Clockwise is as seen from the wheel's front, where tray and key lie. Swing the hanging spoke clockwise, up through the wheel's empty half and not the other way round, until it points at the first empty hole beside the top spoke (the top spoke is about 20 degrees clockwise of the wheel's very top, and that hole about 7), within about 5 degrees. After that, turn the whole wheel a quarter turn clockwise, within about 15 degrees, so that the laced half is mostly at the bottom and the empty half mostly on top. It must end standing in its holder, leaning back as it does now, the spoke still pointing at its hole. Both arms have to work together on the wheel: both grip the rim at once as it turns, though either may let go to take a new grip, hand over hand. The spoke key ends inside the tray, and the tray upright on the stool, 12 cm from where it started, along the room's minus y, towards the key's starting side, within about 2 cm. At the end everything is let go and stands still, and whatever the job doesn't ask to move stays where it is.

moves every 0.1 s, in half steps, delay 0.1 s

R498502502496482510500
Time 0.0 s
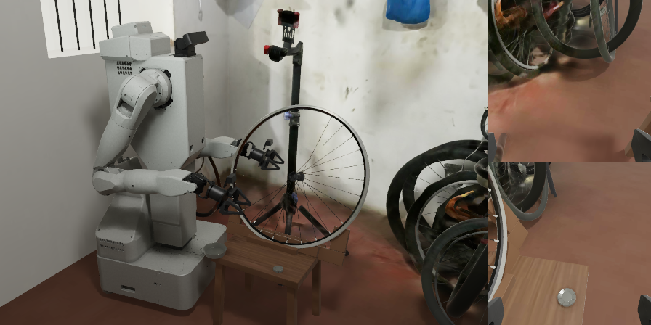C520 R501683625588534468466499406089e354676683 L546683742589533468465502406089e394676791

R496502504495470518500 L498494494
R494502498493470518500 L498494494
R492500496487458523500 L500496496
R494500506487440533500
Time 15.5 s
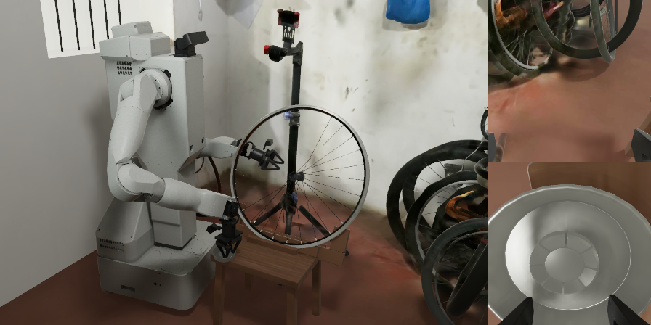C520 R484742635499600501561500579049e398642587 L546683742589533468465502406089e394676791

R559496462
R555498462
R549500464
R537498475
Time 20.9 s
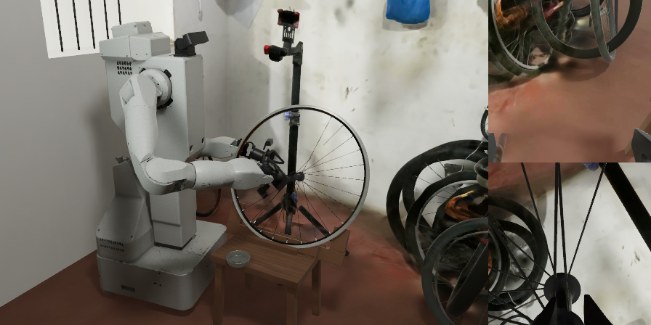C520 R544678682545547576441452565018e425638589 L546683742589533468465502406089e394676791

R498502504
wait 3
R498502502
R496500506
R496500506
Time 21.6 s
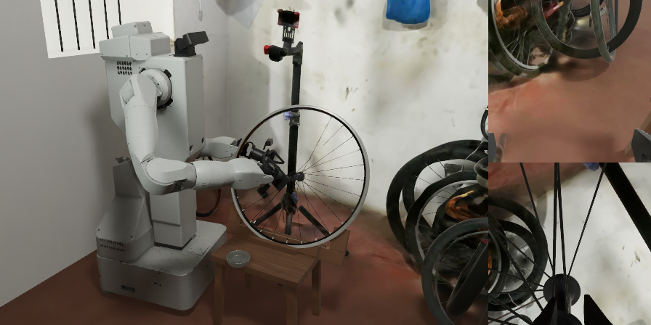C520 R544678682545547575441453565018e425639589 L546683742589533468465502406089e394676791

R498500504
R498500504
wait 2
R500504502
R502508502
R502506504
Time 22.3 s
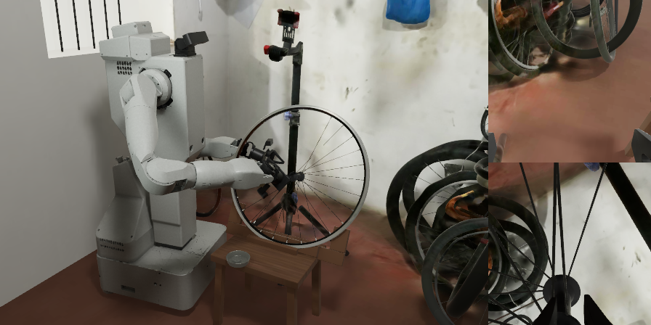C520 R544678683545548575441453565018e425639589 L546683742589533468465502406089e394676791

R500504504
R500502500
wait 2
R502504500
R504506500
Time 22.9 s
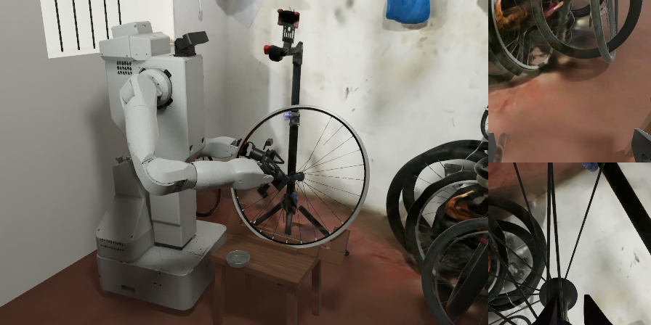C520 R544679684545547576440453565018e426639590 L546683742589533468465502406089e394676791

R504506504
R504506510
R504506512
R504506510
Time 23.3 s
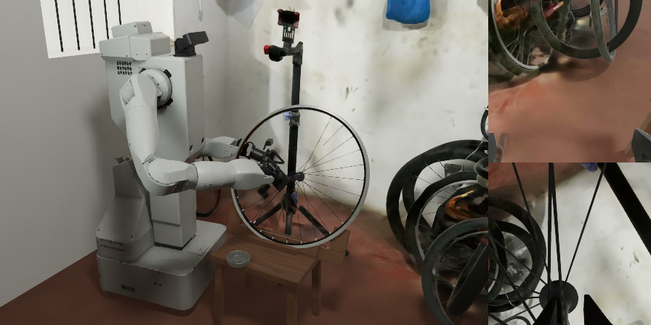C520 R545679684545547576440453565018e426640590 L546683742589533468465502406089e394676791

R502498508502504506500
R500492508504508512500
R496492510509512520500
R496492508513514524500
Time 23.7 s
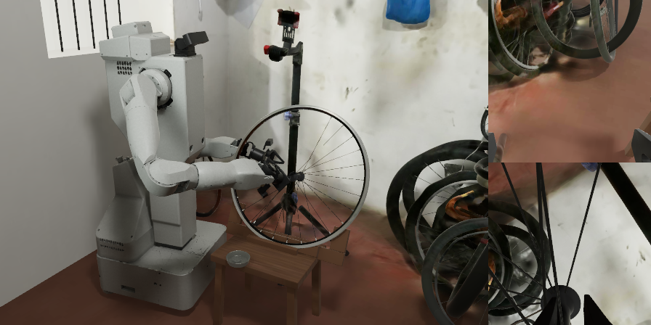C520 R545680686545548575446448566018e427641592 L546683742589533468465502406089e394676791

R492492510517516527500
R489490514517516529500
R477494523517514527500
R467498529515512525500
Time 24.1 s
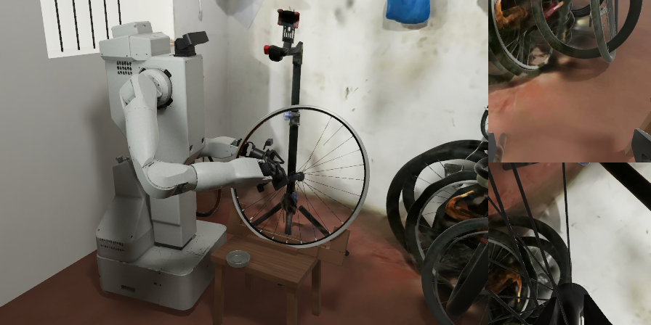C520 R545679686546549574464434566018e425643593 L546683742589533468465502406089e394676791

R457498536517512525500
R453496540519514527500
R456486544519516529500
R458480546519516529500
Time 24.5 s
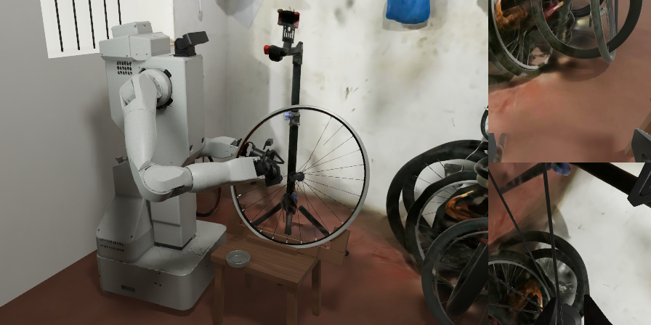C520 R538678693545549575487421560018e421647595 L546683742589533468465502406089e394676791

R466466547519516527500
R470458549519516527500
R478450551519516527500
R486442551519516527500
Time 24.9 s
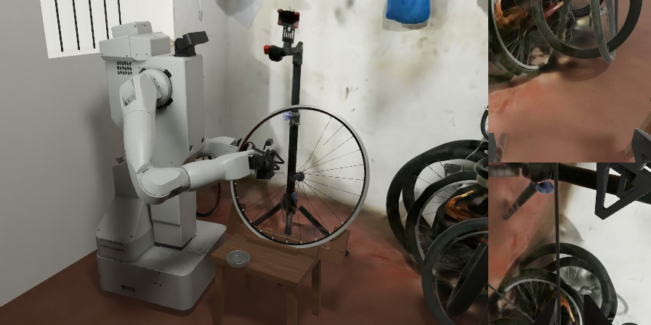C520 R532673701544549575512414550018e419650597 L546683742589533468465502406089e394676791

R494438548519516527500
R502432548519516527500
R512428544519516527500
R518426543519516527500
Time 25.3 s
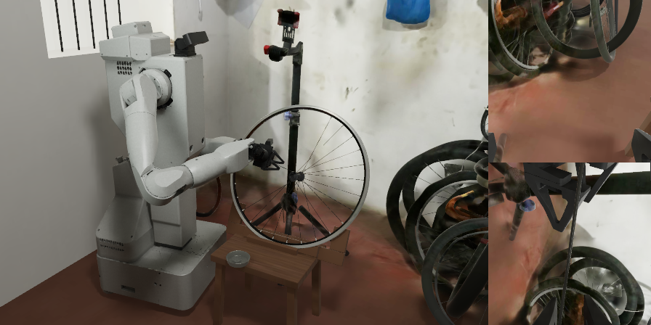C520 R531662709544549575537414535018e423653601 L546683742589533468465502406089e394676791

R529418539519516525505
R535416537519516525505
R545416530519516525500
R553418526519518525500
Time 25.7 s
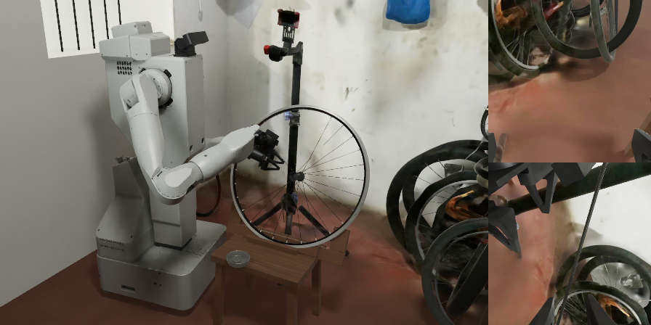C520 R536648716543548576557420519022e433655608 L546683742589533468465502406089e394676791

R567422516517518527500
R572424511517518527500
R582426505519518525500
R586430501519518527500
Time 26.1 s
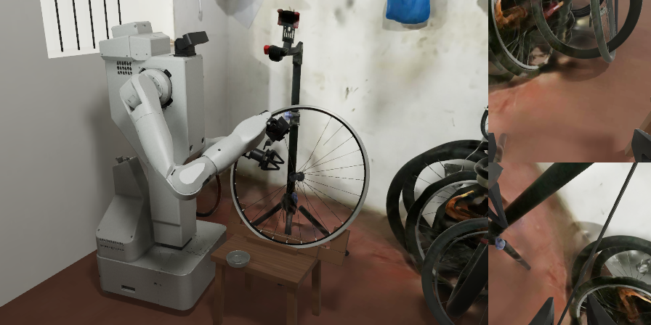C520 R549634718544548576573432500022e446654617 L546683742589533468465502406089e394676791

R580446495515514525505
R574454491513512520505
R560462490511510516500e543486534
R552474488509508514500
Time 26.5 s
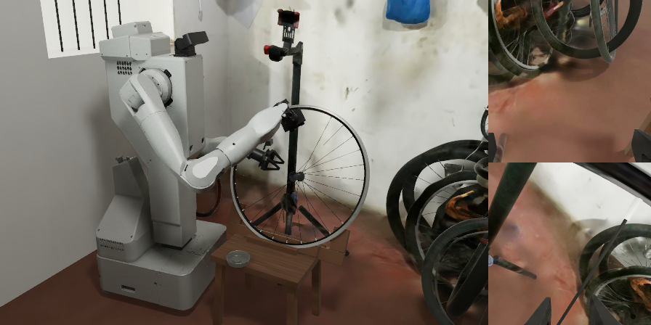C520 R564624717544547577583446486026e458650625 L546683742589533468465502406089e394676791

R546480490508508512500
R538486491506506510500
R528486495506504508500
R524486493504504506500
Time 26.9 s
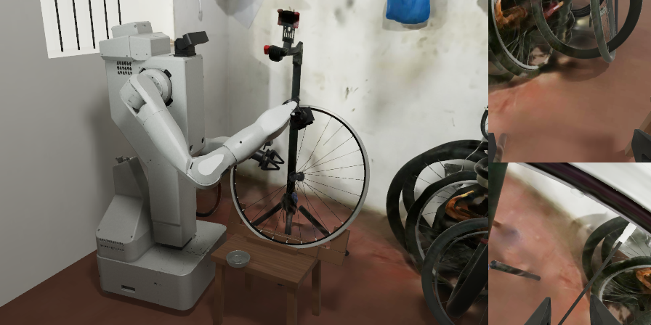C520 R571622714544547576586453480026e463649628 L546683742589533468465502406089e394676791

R520488491504504506500
R516490493
R516492495502502504500
R516492495
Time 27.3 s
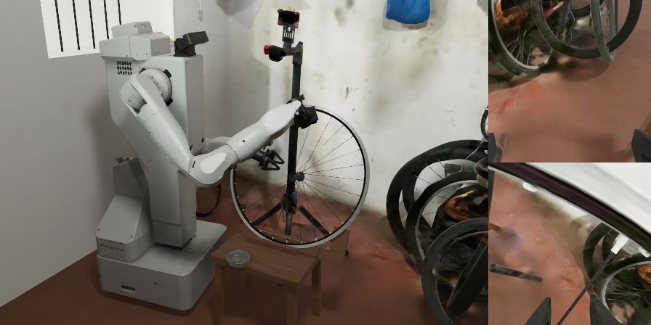C520 R576621712544547577587457476026e465647630 L546683742589533468465502406089e394676791

R514490495504502504500
R512490496
R508494498
R502496500
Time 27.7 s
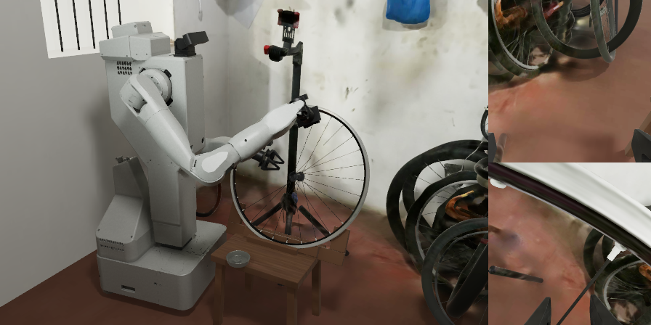C520 R578620711544546577588459474026e467646631 L546683742589533468465502406089e394676791

R500494500
R500496500
R500496500
R500494500
R500496500
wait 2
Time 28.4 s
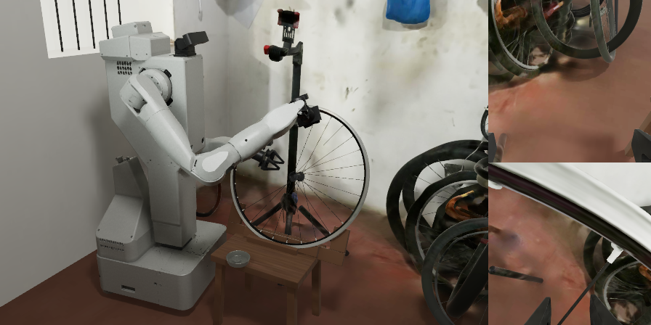C520 R578620711544546577588460474026e467646631 L546683742589533468465502406089e393676791

hold
R491490484 L482506499496504498500
R481480471 L466512497490508496500
R460470453494498492507 L442524498486512497494
R442466444489494484507 L430532499484514499494
